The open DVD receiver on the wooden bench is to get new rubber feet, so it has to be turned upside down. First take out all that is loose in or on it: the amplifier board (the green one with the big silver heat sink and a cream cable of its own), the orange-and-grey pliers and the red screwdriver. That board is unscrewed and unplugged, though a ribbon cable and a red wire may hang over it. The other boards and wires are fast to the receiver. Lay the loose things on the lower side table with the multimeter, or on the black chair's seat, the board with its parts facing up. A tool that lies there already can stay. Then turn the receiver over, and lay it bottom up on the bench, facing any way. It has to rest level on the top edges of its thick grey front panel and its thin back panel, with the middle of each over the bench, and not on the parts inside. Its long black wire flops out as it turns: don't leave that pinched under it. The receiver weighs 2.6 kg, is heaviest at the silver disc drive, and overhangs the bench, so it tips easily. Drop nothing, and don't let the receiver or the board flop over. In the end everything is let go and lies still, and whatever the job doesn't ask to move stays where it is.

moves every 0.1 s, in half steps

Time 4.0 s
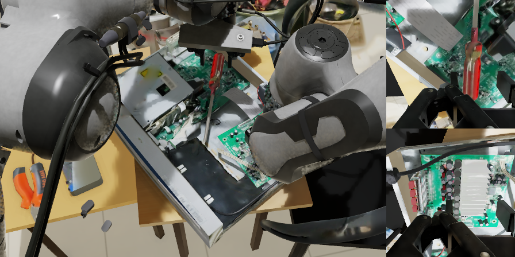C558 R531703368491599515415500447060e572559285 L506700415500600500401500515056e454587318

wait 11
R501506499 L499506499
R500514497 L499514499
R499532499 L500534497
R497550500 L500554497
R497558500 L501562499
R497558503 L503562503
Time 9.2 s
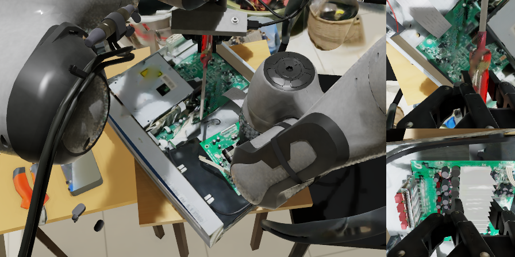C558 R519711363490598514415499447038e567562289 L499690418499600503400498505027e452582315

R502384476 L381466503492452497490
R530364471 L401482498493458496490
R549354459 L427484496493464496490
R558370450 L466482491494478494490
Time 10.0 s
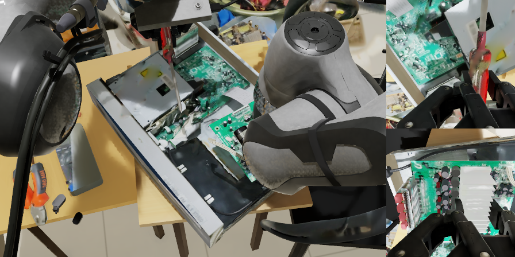C558 R525687359492598516414501448038e577554269 L480689420498600501402498480027e446579313

R513480473 L516478493
R512480478 L513480493
R509478483 L507486493
R506480489 L503494492
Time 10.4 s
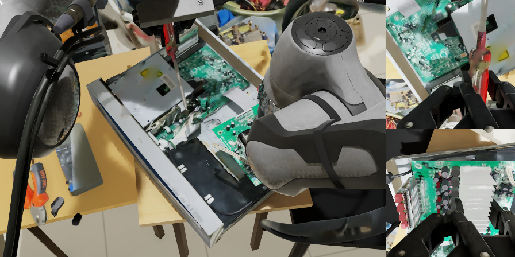C558 R527686357491599514415500447038e578553266 L481686420500600501402500479027e446578312

R502484493 L500498494
R500492497
hold
R499504501
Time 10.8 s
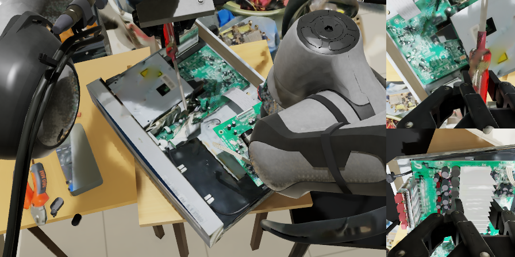C558 R527684356491598515415500447038e579553264 L481686419500600500402500479027e446577312

R499506504
R499506504
R499504504
R496504504
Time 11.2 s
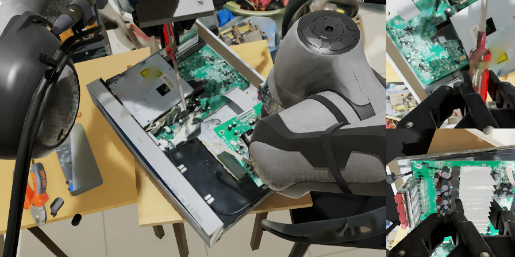C558 R527684356491599515415500447038e579553264 L481686419500600500402500480027e446577312

R496504504
R496504504
R496504504
R497502506
R497502506
R497500506
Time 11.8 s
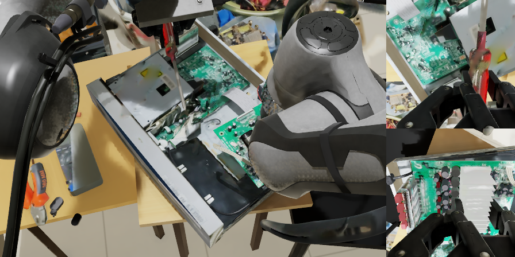C558 R527685356491599514415500447038e579553264 L481686419500600500402500480027e446577312

R497500506
R497498503
hold
hold
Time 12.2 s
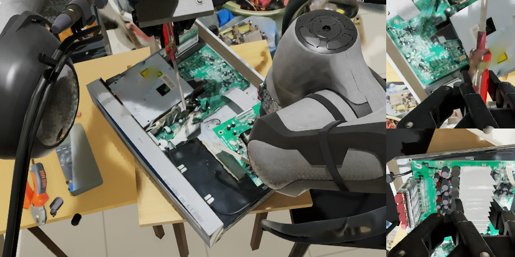C558 R527685356491599514415500447038e579553265 L481686419500600500402500480027e446577312

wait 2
R512500513 L483502505500492500490
R526500525 L466502508500486500490
R560502559 L420502518500464500490
R590504588 L381502523500446503490
R615506611 L350502528500434503490
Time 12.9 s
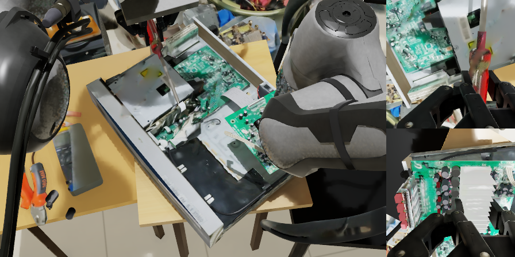C558 R535684364491598515415500447038e579553267 L470686422501600500407500464027e443577313

R626508623 L337500529500426503490
R626510626 L334500529501424501490
R623512625 L337498529501422501490
R618518623 L341500531501422501490
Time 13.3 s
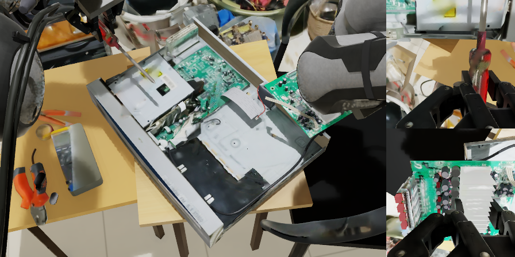C558 R556685383491598517415501448038e580555277 L443686426501600500426501432027e437578314

R615524622494496500490 L341502534500420503490
R609546617494496500490 L344510537499420501490
R605568612494498500490 L344516539499420501490
R580606589 L348536541500420503490
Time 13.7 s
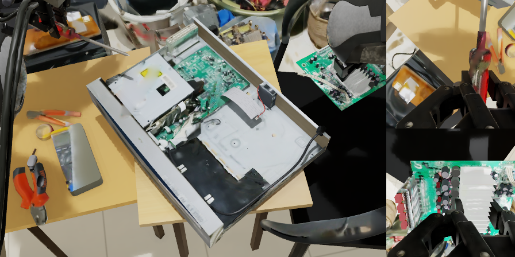C558 R573690399490598517415501448038e581561291 L418686430501600500458500409027e431581317

R558636569494498500490 L352552542500420503490
R529660544 L382590536499426504490
R508672528 L409620532499432504490
R498666518 L449646527499444504490
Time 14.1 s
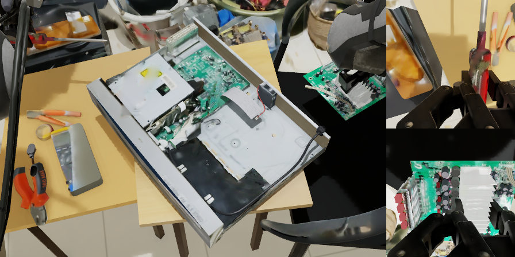C558 R579712405491599514415499448038e582572308 L400699431502600498493498400027e426591323

R496654513 L474660528503454506490
R498634513 L487654529504466507490
R501618513 L490644527504474507490
R504590513 L490624527507482507490
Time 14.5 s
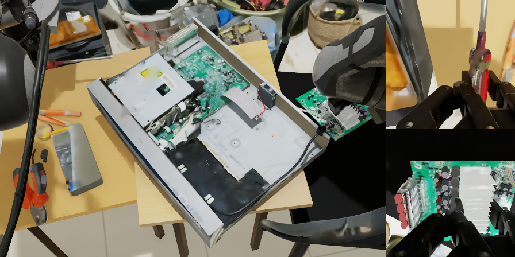C558 R578733405491599514415499448038e582584319 L399722432503600496509496400027e425604330

R504570513 L488610528507488507490
R503550511 L490586527507492507490
R500538508 L488566525507494507490
R500526506 L488548525508494506490
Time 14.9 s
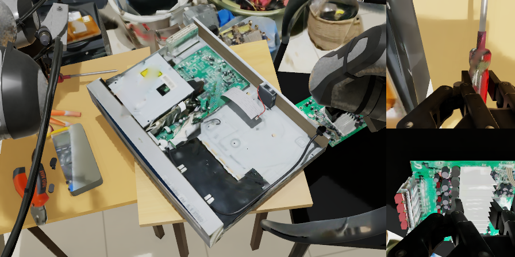C558 R579741406491599514415499448038e583591323 L399736432502600496511496401027e424613333

R500518503 L490536524508494506490
R501510501 L488524522507494504490
R501506501 L490518521507494504490
R501504499 L488512520507496504490
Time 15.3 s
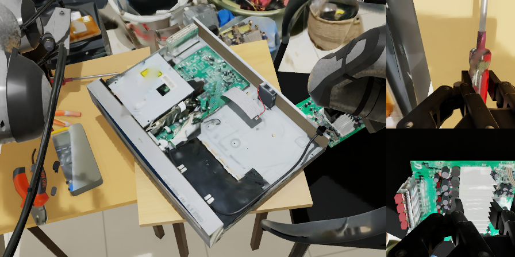C558 R579742406490599514415499448038e583592324 L399739433502600497511497401027e424616333

R501504499 L490508518506496506490
R500504497 L490506515506496506490
R501504496 L490506515506496506490
R500502497501498499522 L488506514506494506529
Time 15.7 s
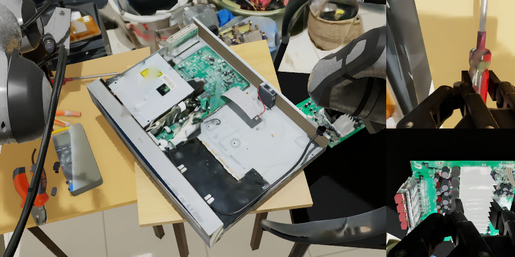C558 R579743406490598514415499447038e583592324 L399739433502600497511497401027e424617333

R500500497500500500522 L490504513506494506529
R500500497500500500522 L491504511504496504528
R500500494499500499515 L491504505504498504519
R500500494499500499505 L493504504501500504510
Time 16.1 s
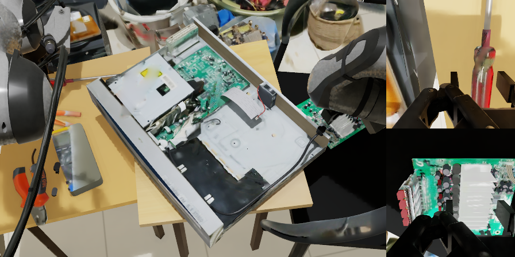C558 R579743407491598515415500447060e583593324 L398739435501600500513500401055e424617334

R500500494 L494504500
R500500494 L494502497
R500500494 L496500499
R500500494
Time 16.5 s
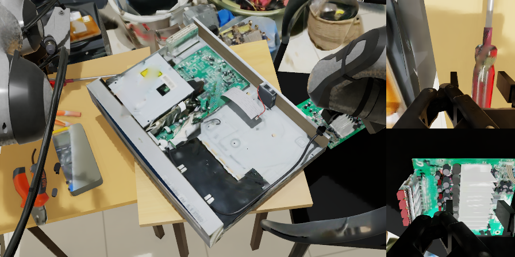C558 R579743407491598515415500447060e583593324 L398740435500600500513500401056e424617334

R500500494
R500500494
R500500494
R501498496
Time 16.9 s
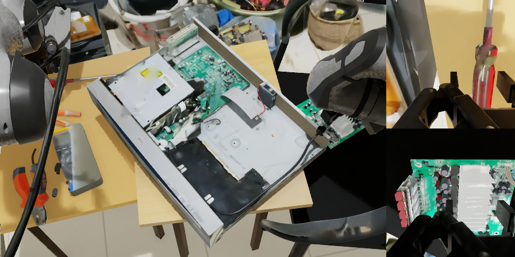C558 R578743406491598515415500447060e583593324 L398740435500600500513500401056e425617334

hold
hold
hold
hold
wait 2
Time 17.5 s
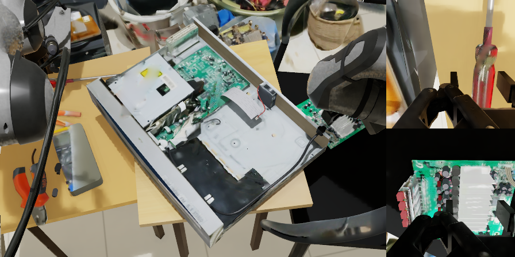C558 R579743406491598515415501447060e583592324 L398740435500600500513500401056e425617334

hold
hold
hold
hold
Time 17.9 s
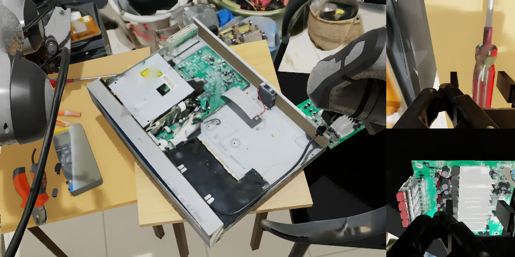C558 R579742406491598515415500447060e583592324 L398740435500600500513500401056e425617334

R500484500 L501482499
R500466500 L501464499
R500416500 L500412497
R500374497 L501366496
R500336494 L504324487
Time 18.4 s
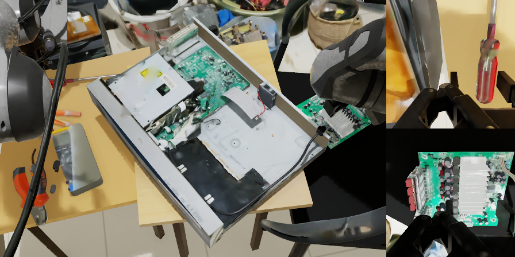C558 R579735407491598515415500447060e582587321 L397734438499600502513502401056e425615333

R500314489 L508302476
R496310487 L518298458494502497500
R495312486 L528304445493504496500
R460336502500496500500 L561342408493516496500
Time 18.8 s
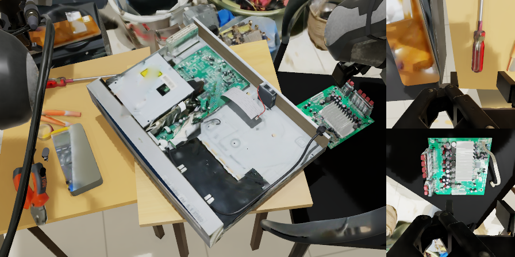C558 R578707408490598515415500447060e581572307 L397705440498600503512503401056e426599328

R427360520501494501500 L591376379493528496500
R387414542503492500494 L619428347492540497500
R360456562504492501494 L636462327493548496500
R346492579504492501492 L642484322496552496505
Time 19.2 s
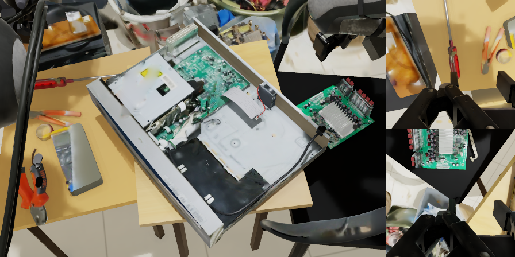C558 R561686411488598517416499445053e578566299 L412690425498600499495499400056e433580315

R341512592504492501500 L642492319499552496505
R342522602504490501494 L638492320501554496505
R344526609504490501500 L635488320501554496500
R344524612504492501495 L632486323501554496500
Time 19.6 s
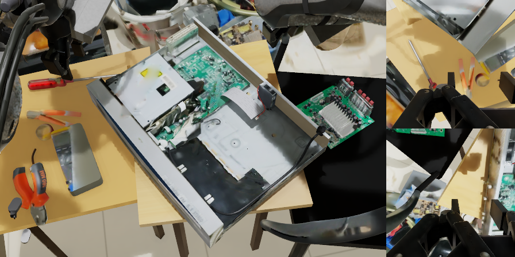C558 R539686419486597518419499442047e572571304 L431691407498600498474498403062e437568303

R341522614507492502500 L629484326503554497500
R344528612507492502494 L626484328504554496500
R345534610506492503500 L625484330504554496500
R384558595504494501500 L623484331504554496500
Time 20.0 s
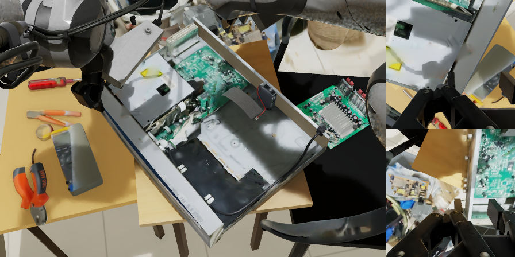C558 R512686431483596520421499438039e562583313 L454690384499600498448498414062e440559287

R421578585 L621486334503554497500
R459580567 L616490338504554499506
R481570555 L612494345504552499506
R492546544 L580516376506542497500
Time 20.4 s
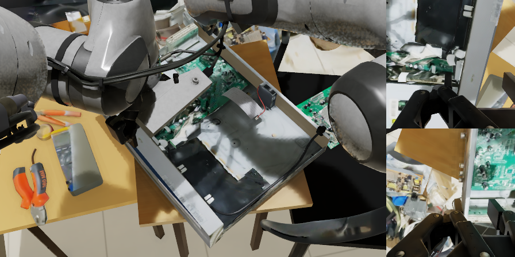C558 R505695437483596520422499438040e558594319 L474690363499600498429498429068e441555276

R495526535 L550538408506530497500
R499516528 L515544444504520499500
R501512524 L498542466501512499500
R502514520 L492526480501508499500
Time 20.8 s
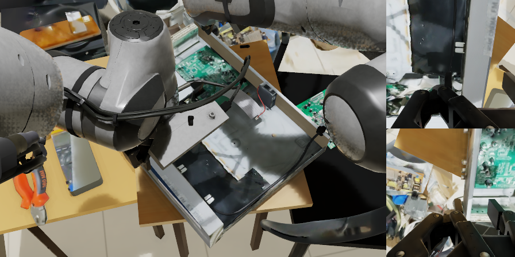C558 R504696439483596521422500438040e557596320 L479695356499600499424499435068e442555274

R501516518 L495516486501508499500
R500512514 L495508489501508499500
R497506508 L495504489501506499500
R496500504 L495504489501506499500
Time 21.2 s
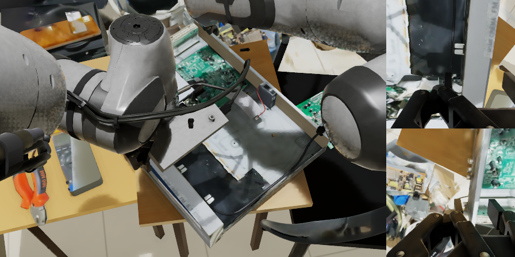C558 R505698441483596521422500438040e557599322 L478697355499600499424499436068e442555275

R496496499 L495504489501506499500
R497494497 L496502490
R499496496 L497500491
R501498496 L497498494
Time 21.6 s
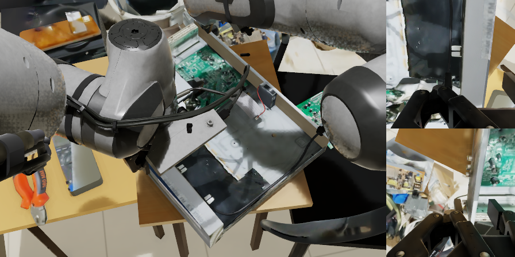C558 R504698442483596521422500437040e557600322 L478698354499600499422499437068e442555275

R503498494 L499494496
R503498494 L500494497
R503498494 L501494499
R503498494 L503494497
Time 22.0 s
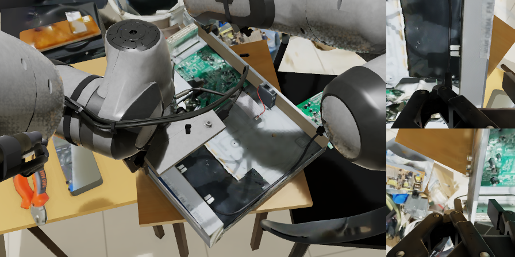C558 R504698442483596521422500437040e557600322 L478697354499600500422499438068e442555274

R503498494 L503496497
R503498494
R503498494
R503498494
R501498496
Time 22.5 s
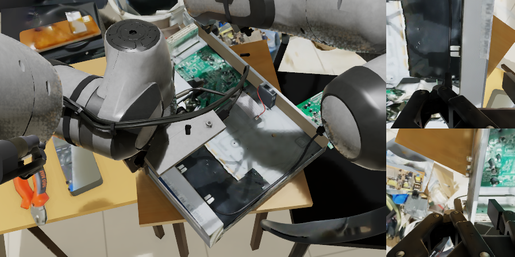C558 R504698442483596521422500437040e557599322 L478697354500600500422500438068e442554273

R503498497
hold
hold
hold
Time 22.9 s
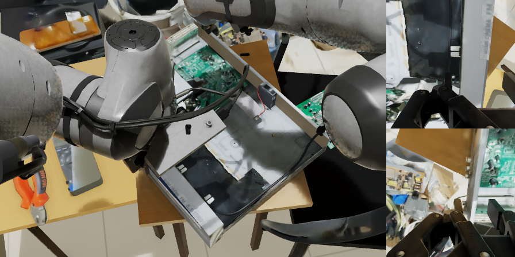C558 R505698441483596521422500437040e558599322 L478697354500600500422500437068e442554273

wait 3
R497508503 L499508499
R496514504 L500514497
R490532507 L500534497
R483548511500498500500 L503552497500498500500
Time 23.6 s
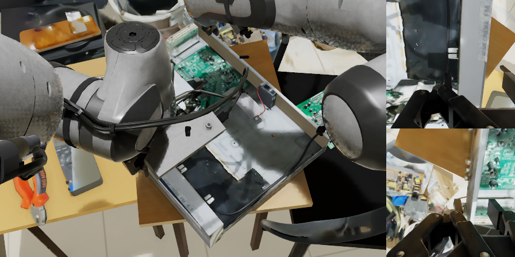C558 R505699440483596520422500437040e557599322 L478698353500600499422499438068e442555274

R480560517 L504562501
R474566522 L507568504
R471558528 L507562507
R473550532506498503500 L507554510
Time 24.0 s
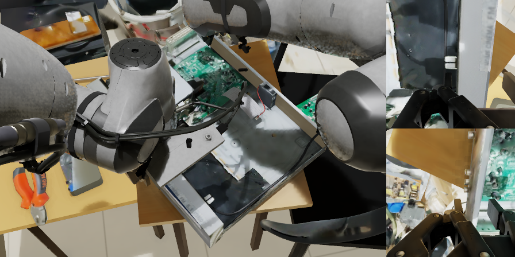C558 R504707440484597518422499437040e557603324 L477706352500600498422499438068e444556279

R473536532508498503500 L507542510
R475526532508498503500 L505530511
R478518529506498503500 L507520513
R480512525506500503500 L507514513
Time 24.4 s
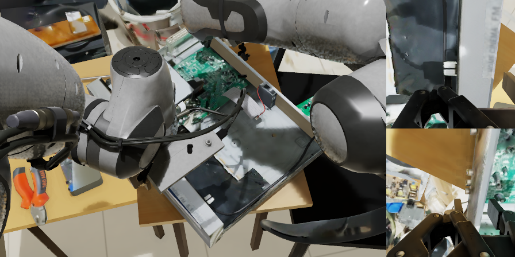C558 R503709441484597519423499437040e556606325 L477709351500600498422499437068e445558282

R481510524 L507512513
R483510519 L507510513
R483512519504500501460 L507510513503498500460
R484510518504500501460 L505510511503498500460
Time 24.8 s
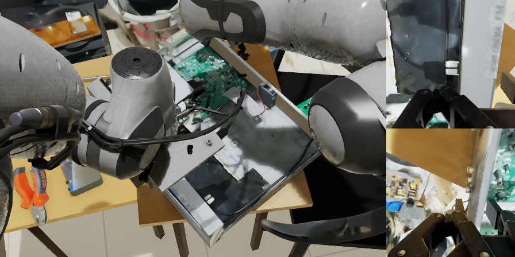C558 R502710442483597519423499437031e556608325 L478709352500600499423500437059e445558283

R486506517504500501464 L504508510503500500460
R491500514504500501474 L503506509501500501460
R497494508501500501484 L500504503500500503460
R501494504501500501493 L499504501499500501460
